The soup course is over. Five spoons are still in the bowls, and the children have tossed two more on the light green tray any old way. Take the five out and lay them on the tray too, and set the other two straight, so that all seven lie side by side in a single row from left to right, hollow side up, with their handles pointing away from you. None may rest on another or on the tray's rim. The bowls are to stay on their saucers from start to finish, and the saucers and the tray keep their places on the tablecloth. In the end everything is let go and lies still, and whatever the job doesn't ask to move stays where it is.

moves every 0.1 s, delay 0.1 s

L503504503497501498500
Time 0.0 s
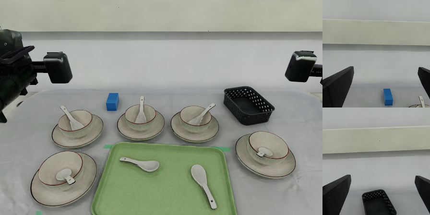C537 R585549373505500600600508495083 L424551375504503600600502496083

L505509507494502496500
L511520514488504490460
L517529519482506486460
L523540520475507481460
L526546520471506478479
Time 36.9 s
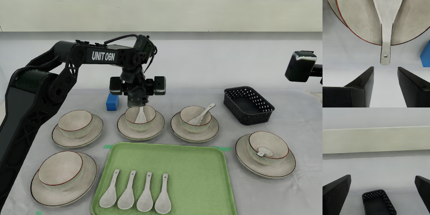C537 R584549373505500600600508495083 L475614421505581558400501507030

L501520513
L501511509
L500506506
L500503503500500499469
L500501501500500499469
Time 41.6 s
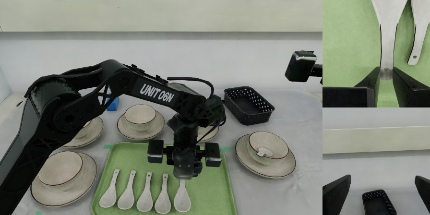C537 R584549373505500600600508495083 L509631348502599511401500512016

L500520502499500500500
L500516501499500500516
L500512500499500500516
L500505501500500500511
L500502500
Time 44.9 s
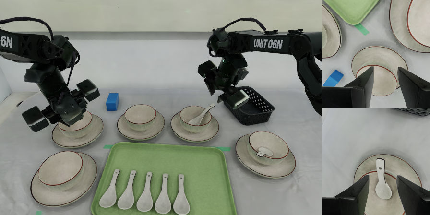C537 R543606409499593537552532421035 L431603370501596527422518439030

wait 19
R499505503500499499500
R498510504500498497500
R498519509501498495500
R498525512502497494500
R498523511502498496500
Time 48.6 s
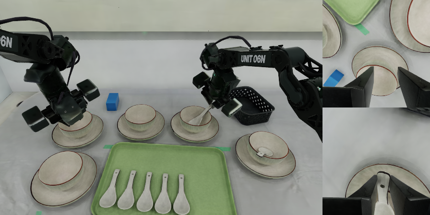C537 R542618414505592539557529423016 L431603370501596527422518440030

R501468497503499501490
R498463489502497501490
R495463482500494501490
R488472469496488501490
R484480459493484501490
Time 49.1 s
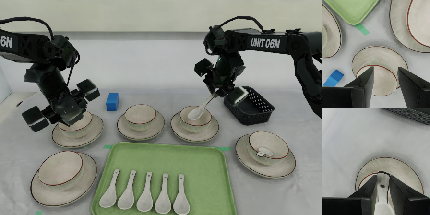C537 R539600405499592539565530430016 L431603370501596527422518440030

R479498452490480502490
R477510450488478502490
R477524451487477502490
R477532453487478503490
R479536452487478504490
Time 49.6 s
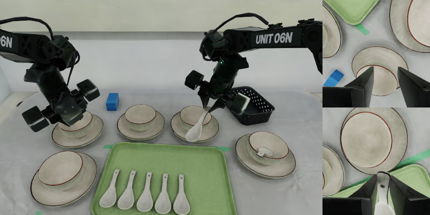C537 R528609381484598515586521453016 L431603370501596527422518440030

R481536451487479504490
R484534448487479505490
R485532446488479505490
R489527451489482505490
R492522456490485505490
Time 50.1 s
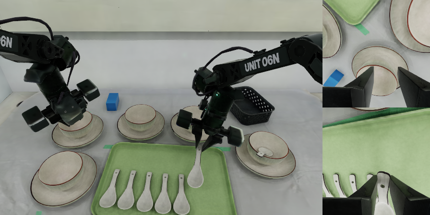C537 R521624357476596489595521478016 L431603370501596527422518440030

R496513470493490504490
R498508480496493503490
R499503491499497501490
R499501497
hold
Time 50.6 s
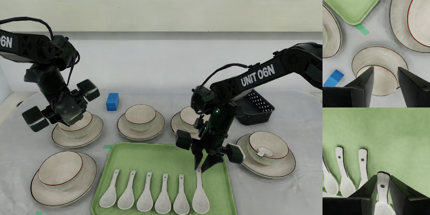C537 R520628348473594480596524486016 L431603370501596527422518440030

hold
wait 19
R501503500500501501507
R502507499499502502500
R504511499499503504500
R504514499499503504500
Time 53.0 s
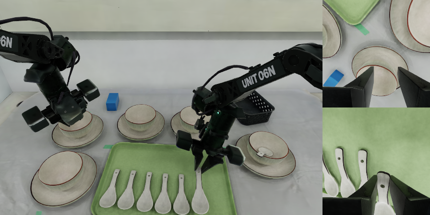C537 R521631348469593480595527483016 L431603370501596527422518440030

R503516500499503503500
R501515500
R500512500499502500500
R499508500
R499504500500501500516
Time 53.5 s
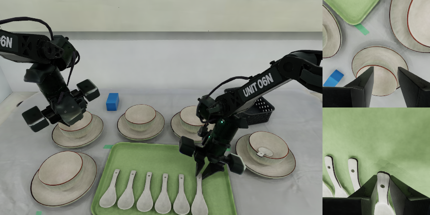C537 R521636348467592480594529479016 L431603370501596527422518440030

R500502500500500500516
R500500500500500500512
hold
hold
hold
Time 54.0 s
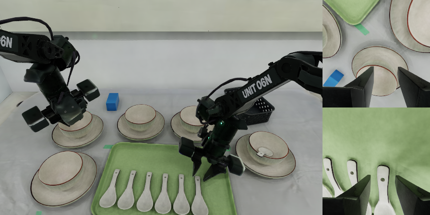C537 R521636348467592481593529479032 L431603370501596527422518440030

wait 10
R501496500
R502492500
R506482503500502499500
R511474506500503499500
R523467509499507497500
R533464511499510495500
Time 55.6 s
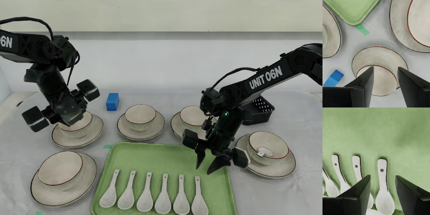C537 R528625351468593482593526473032 L431603370501596527422518440030

R546466512497515492500
R553470512496518491500
R558475510495520490500
R560478508494520489500
R556482503494518490500
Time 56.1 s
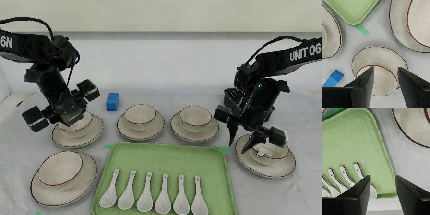C537 R553613356478596484584510447032 L431603370501596527422518440030

R549484500494516492500
R534489498496511494500
R522492498497508496500
R509497499499503498500
R502498500
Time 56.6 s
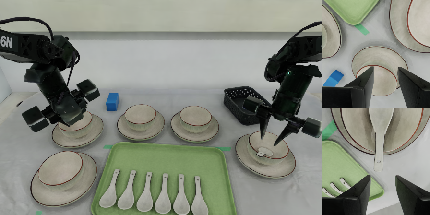C537 R569607356485597481573498432032 L431603370501596527422518440030

hold
hold
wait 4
R498505500500501501500
R496510500
R494520499500502500500
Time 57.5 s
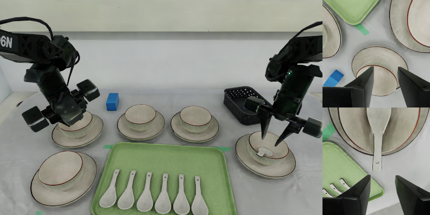C537 R568609356484597481573499432032 L431603370501596527422518440030

R491527498500502500500
R492526497
R495522497
R497513498
R498508498
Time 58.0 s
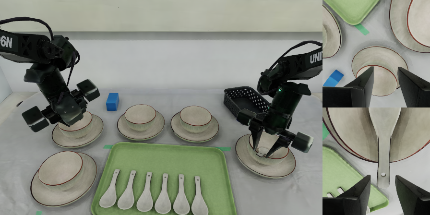C537 R565620355484597482572499431032 L431603370501596527422518440030

R499503499500501500468
R500502500500501500468
R500501500500500501481
R500500500500500501485
R500500499500500500485
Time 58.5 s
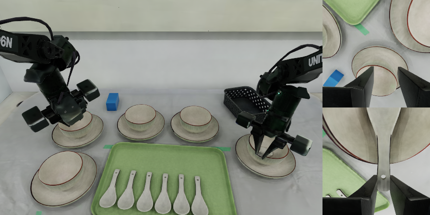C537 R565620354483597482572499430016 L431603370501596527422518440030

R500500499500500500485
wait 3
R500495500
R500491500
R500479501
R500470500
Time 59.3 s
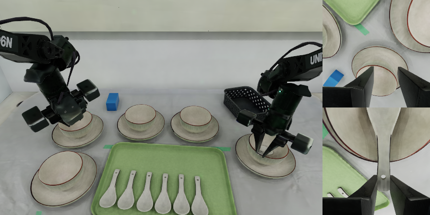C537 R565617355483597482572500430016 L431603370501596527422518440030

R499465500501495501490
R497467498502489501490
R494477497503479503490
R492487497505472504490
R490496497506465505490
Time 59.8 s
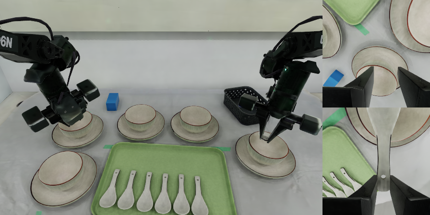C537 R562604354484597481587505451016 L431603370501596527422518440030

R489500498507461505490
R489503497507459506490
R489504497506460506490
R489506498505460506490
R488507499506460506490
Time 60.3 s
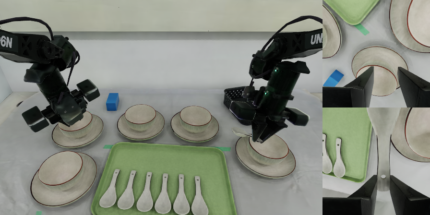C537 R556604352485597481597518517016 L431603370501596527422518440030

R488510500505460506490
R488511500505459506490
R488513500505459506490
R488513499505459506490
R488514499504460506490
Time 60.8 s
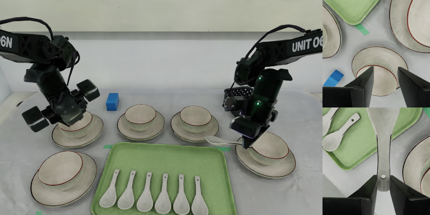C537 R549610351487597480559524577016 L431603370501596527422518440030

R488513499504460506490
R488513499504460507490
R488513498503459507490
R488513498503459507490
R488513497503460507490
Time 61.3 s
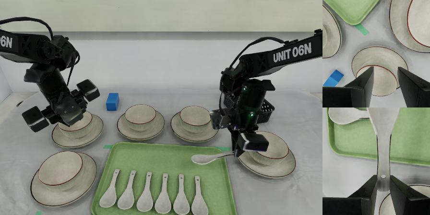C537 R543617348490597477484522596016 L431603370501596527422518440030

R488514497503460507490
R488514497503460507490
R489513497503460507490
R489513495502459507490
R489514495502459507490
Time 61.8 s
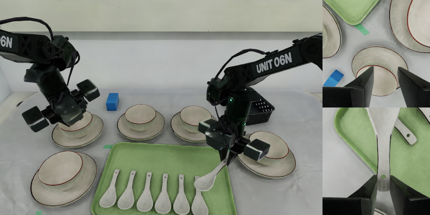C537 R538624346494597475423511563016 L431603370501596527422518440030

R489514495502460507490
R490512496501465507490
R492510496501469506490
R494507497501478504490
R496505498500486503490
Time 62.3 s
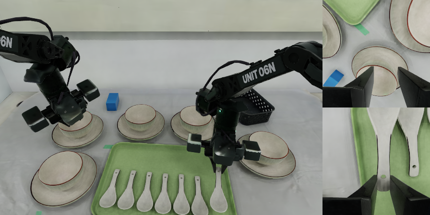C537 R535629344497596474401501515016 L431603370501596527422518440030

R498502498500494501490
R500501500
hold
hold
hold
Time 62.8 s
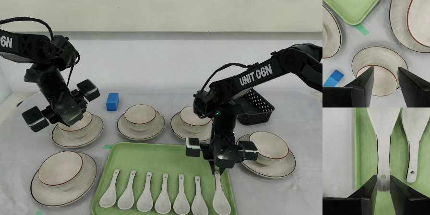C537 R535629344497596474401500512016 L431603370501596527422518440030

R500504501500500500507
R500508502
R501514502500501500500
R500518503
R500516502501501499516
R500511501501501499516
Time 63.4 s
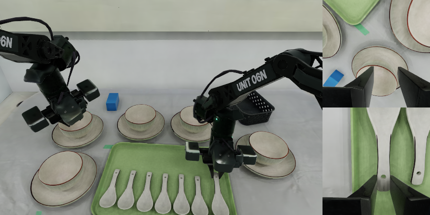C537 R535636345497597475401500513026 L431603370501596527422518440030

R501505500500500500511
hold
hold
hold
hold
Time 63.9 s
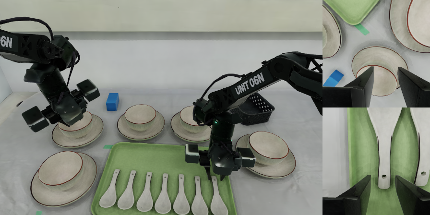C537 R535637345497597475401500513031 L431603370501596527422518440030

R500496500 L501500500500500500540
R500492501 L500500501500500500540
R499482502 L500500501500500500540
R499474503 L500500501500500501521
R500460503500500500540 L500500500500500500509
